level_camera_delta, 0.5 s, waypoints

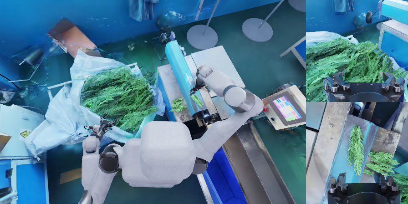R 341 1085 454, 0 100 -1, -80 0 -59, 63. L -310 1132 277, 23 60 77, 96 1 -29, 88. Camera 1898, 1 95 33, 100 -1 0

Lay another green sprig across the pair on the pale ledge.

R540555463501503500501
